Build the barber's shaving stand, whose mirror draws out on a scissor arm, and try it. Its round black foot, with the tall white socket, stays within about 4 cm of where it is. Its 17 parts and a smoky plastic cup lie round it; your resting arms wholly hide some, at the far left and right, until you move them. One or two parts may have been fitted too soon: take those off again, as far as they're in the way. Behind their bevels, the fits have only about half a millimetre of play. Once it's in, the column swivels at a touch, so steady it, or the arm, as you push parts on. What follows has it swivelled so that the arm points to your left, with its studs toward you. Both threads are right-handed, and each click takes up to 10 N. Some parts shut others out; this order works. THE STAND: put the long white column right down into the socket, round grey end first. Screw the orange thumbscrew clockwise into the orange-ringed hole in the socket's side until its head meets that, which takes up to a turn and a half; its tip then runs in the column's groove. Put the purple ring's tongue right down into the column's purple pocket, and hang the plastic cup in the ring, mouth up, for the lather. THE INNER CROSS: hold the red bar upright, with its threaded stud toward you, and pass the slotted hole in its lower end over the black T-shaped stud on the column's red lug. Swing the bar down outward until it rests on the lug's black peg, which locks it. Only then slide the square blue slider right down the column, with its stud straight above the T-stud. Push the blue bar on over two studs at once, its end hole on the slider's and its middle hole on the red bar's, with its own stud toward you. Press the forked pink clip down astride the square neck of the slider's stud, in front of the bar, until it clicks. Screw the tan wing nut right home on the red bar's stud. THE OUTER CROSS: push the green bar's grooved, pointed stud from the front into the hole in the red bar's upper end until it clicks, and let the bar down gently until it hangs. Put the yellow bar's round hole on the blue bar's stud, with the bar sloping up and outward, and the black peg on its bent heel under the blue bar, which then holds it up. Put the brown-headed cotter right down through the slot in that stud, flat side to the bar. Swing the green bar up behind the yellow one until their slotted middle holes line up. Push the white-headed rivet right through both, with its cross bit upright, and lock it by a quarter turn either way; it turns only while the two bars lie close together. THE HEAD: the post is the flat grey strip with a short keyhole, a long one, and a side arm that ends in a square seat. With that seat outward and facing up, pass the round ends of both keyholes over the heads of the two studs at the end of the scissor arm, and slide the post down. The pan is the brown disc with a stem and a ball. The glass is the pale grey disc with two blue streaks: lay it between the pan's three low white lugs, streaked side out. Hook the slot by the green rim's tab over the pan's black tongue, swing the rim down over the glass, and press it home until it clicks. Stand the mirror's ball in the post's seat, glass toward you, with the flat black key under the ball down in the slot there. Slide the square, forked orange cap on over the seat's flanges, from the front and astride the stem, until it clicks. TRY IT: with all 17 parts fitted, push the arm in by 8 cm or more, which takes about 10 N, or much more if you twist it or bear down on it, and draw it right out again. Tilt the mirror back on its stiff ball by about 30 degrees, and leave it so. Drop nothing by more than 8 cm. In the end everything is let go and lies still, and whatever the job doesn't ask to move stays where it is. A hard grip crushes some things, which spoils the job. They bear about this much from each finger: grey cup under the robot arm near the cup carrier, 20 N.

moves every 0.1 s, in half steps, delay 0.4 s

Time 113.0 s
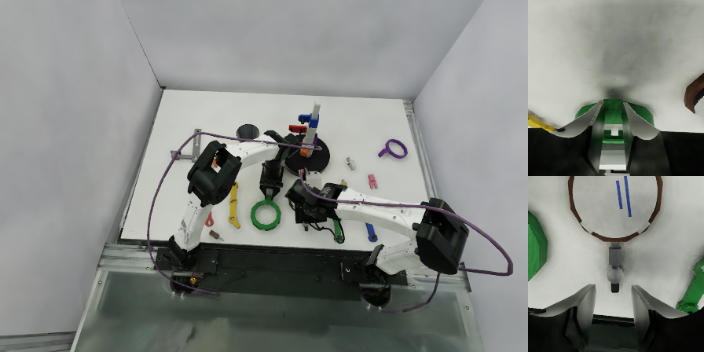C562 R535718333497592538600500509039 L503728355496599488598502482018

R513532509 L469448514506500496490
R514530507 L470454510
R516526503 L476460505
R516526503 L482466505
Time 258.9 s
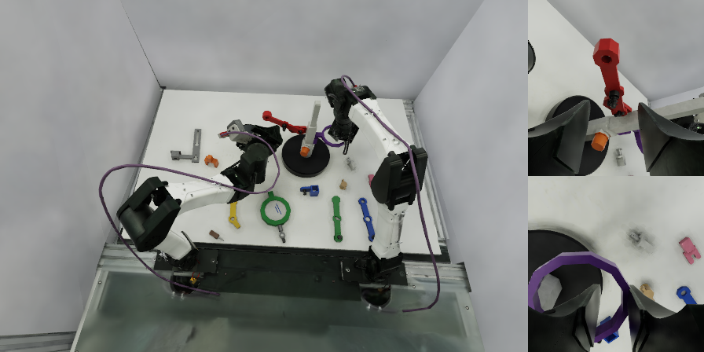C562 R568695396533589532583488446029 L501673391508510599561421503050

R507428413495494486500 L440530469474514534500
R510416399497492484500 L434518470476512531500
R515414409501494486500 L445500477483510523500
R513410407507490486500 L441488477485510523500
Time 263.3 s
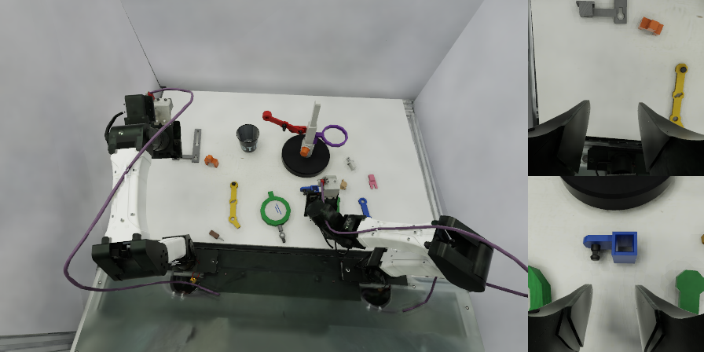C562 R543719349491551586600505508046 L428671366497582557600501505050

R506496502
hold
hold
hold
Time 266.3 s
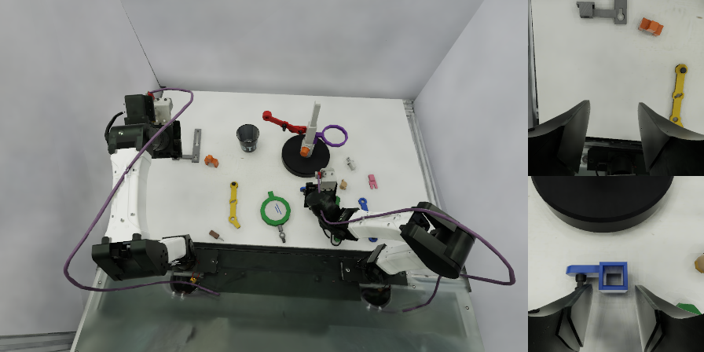C562 R545722358496548587600499505046 L428671367497582557600501505050

R498500508
R498500506
R498500506
hold
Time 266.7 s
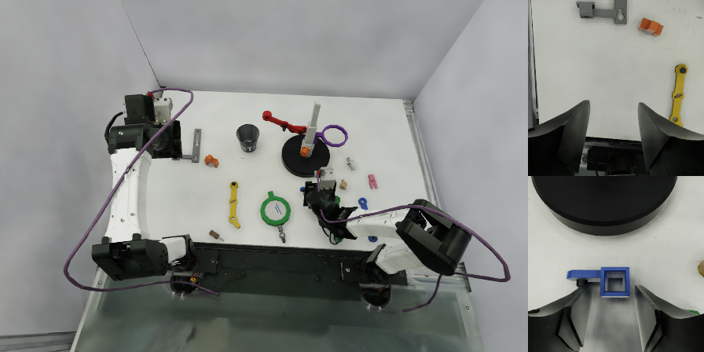C562 R545723360496548588600499505046 L428671367497582557600501505050

hold
hold
R500500500500500500460
R500500500500500500460
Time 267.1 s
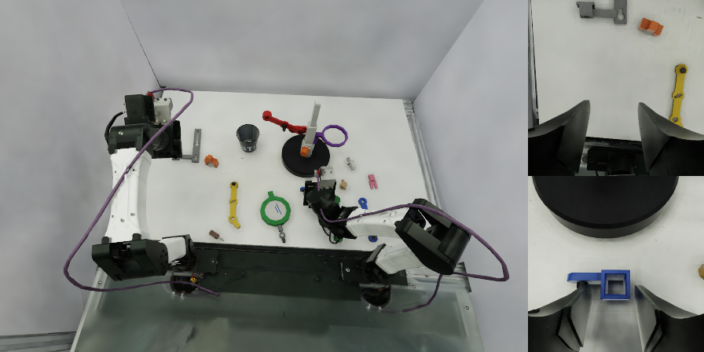C562 R545722360495548588600499506046 L428671367497582557600501505050

R502500500500500500465
R502500500500500500473
R502500500500500500473
R502500498500500500473
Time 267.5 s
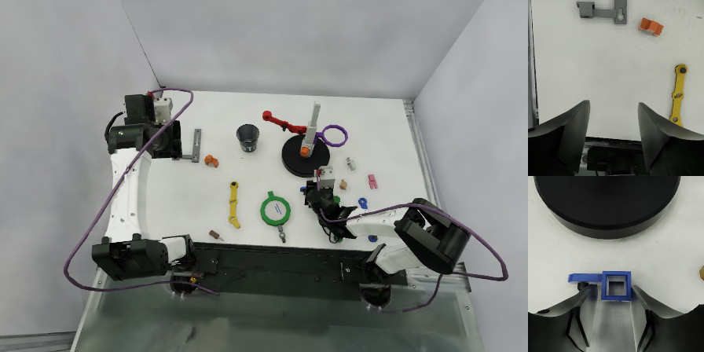C562 R544722361494547588600499507031 L428671367497582557600501505050

R500500498
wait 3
R500482498
R500464498
R500434498
R498410500
R487392511
R479390517494502494490
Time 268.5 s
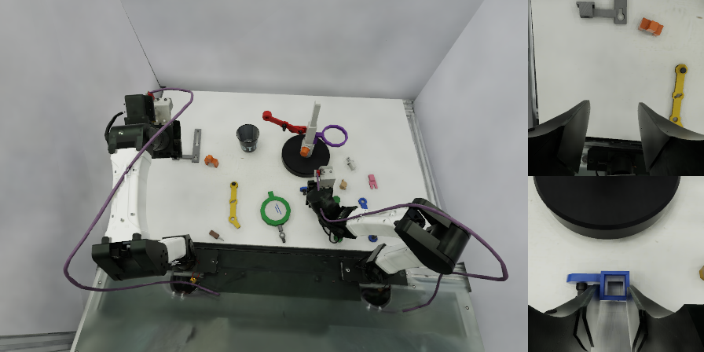C562 R544722361494548588600499507028 L428671367497582557600501505050

R473392520489502491490
R477394513487504489490
R482398505487504487490
R488404499485506485490
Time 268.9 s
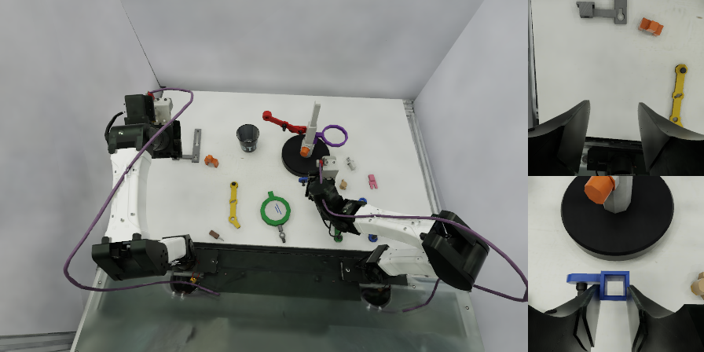C562 R541706364492543590600504507028 L428671367497582557600501505050

R494402496485506485490
R496398494487508485490
R502394494487508487490
R504394496487508487490
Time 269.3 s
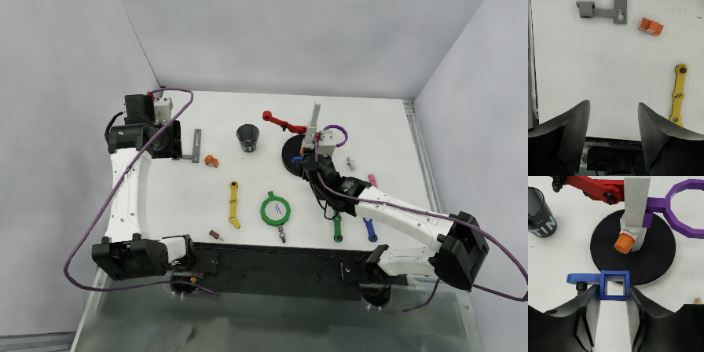C562 R534683369492542590600506507028 L428671367497582557600501505050

R512396503489510485490
R519398511489510485490
R530410534489510485490
R539420556487512483490
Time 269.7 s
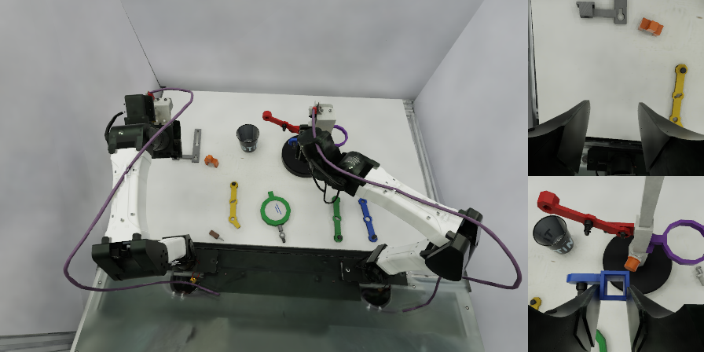C562 R530661372492544590600506506028 L428671367497582557600501505050

R550458571487510483490
R546492572485506483490
R540522564483500481490
R524522541485496487490
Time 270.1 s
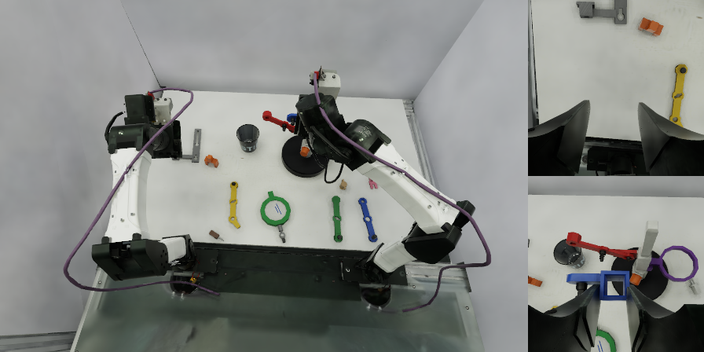C562 R527641375493543590600507504028 L428671367497582557600501505050

R514522537489494491490
R512528531492494492490
R512524533494496494490
R510522537
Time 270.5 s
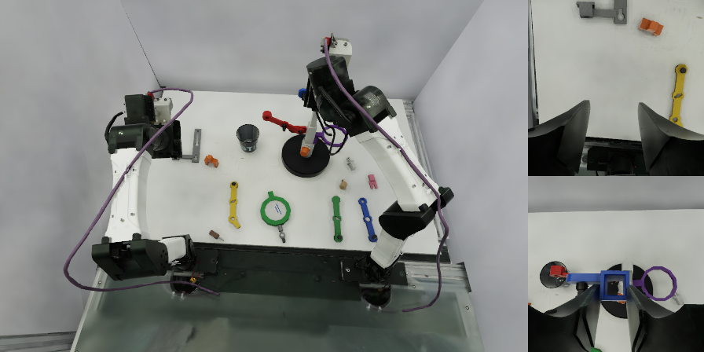C562 R535633391502545589600503496028 L428671367497582557600501505050

R502516532
R495516524
R495512516
R495514512
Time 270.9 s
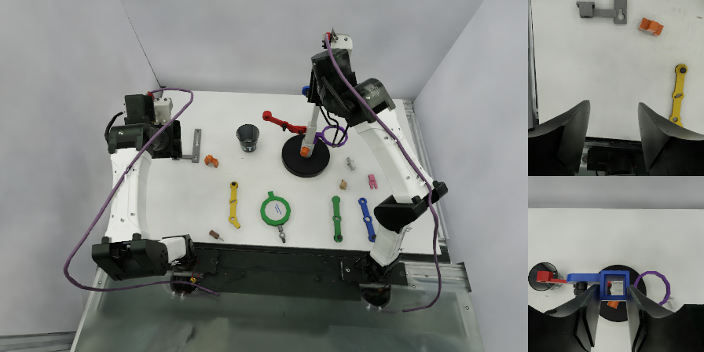C562 R538636396503548588600500497028 L428671367497582557600501505050

R498520508
R502514504
R506504502504500504490
R508492498506500504490
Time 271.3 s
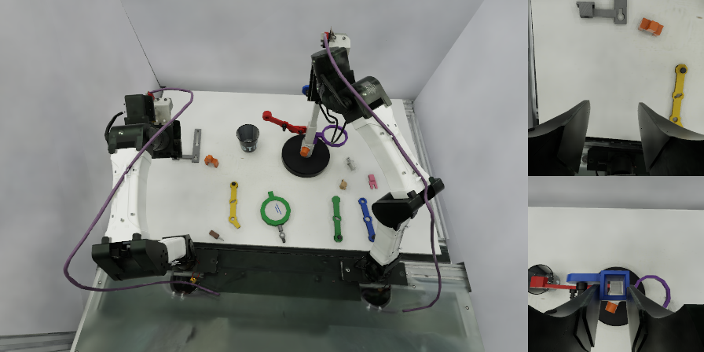C562 R538639399503549587600499497028 L428671367497582557600501505050

R508486494506500504490
R506486492504500504490
R506488492
R508488492
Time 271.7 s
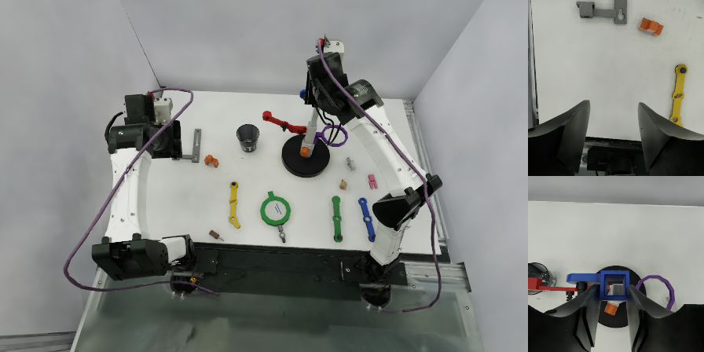C562 R537644401503551586600498498028 L428671367497582557600501505050

R508488492
R508488492
R506490494
R502496498
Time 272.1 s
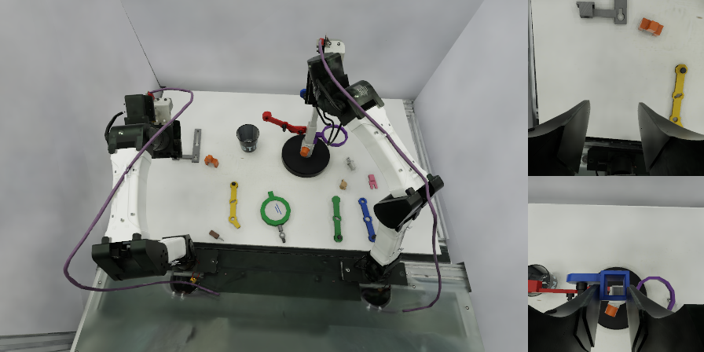C562 R537644401503550587600498497028 L428671367497582557600501505050

hold
R498508504
R498508502
R498508504
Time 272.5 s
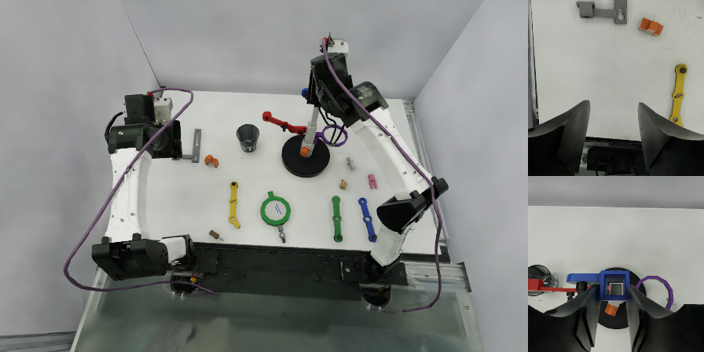C562 R538642400503548587600500497028 L428671367497582557600501505050

R498508502
R498508502
R498508502
R498508502
R498508502
R498508502
R498506502
R498506502
R498506502
R498506502
R498506502
R498504502
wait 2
R502496498
R502496498
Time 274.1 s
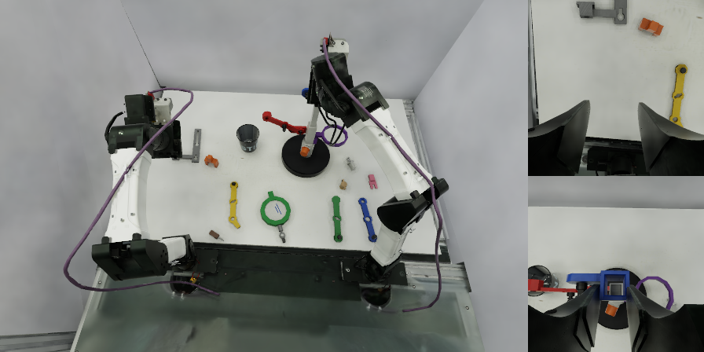C562 R538642400502549587600500497028 L428671367497582557600501505050

R502496498
R502500498
R502506498502498500490
R502506498
R502500496
R502484496506498504490
R502482496506498504490
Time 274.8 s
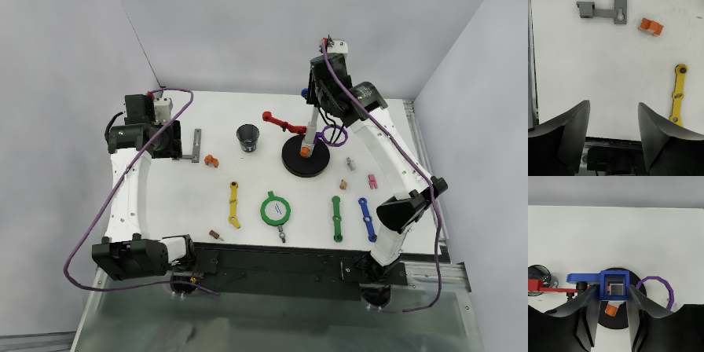C562 R538643401503549587600499497028 L428671367497582557600501505050

R502482496506498504490
R500482496506498504490
R500482496506500504490
R500482498506500504490
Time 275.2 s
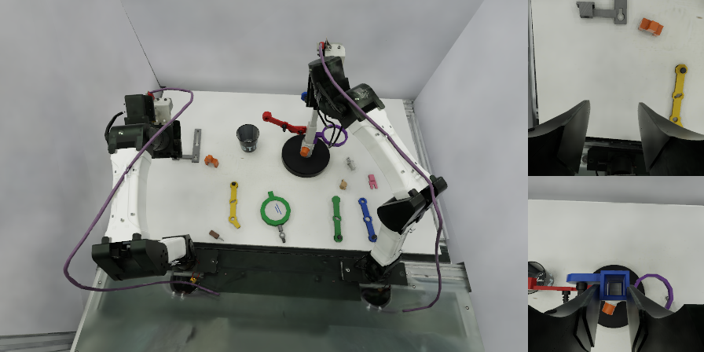C562 R538646401503551586600497498028 L428671367497582557600501505050

R502484498
R502488496
R502494496
hold
